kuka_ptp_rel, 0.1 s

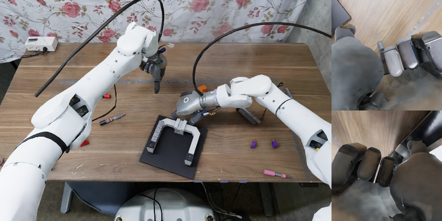R joints -7 -44 -64 -74 -59 49 6, 528 -74 30, 13 2 -99, -51 -86 -9, 26, tips -51 -135 238, -49 -170 238, -18 -133 139, 0 -134 138, 15 -145 126. L joints -9 9 60 -52 41 6 -62, 632 37 119, -41 27 -87, 90 0 -43, 56, tips -68 131 222, -70 199 222, -27 150 121, -12 153 121, 8 162 108. Camera 32 1 866, 55 -1 -84, -1 -100 0

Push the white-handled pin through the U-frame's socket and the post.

R: PTP_REL {A1 1.76, A2 0.09, A3 0.22, A4 1.61, A5 0.89, A6 2.08, A7 0.36}
R: GRIP(29.1)
L: GRIP(58.2)
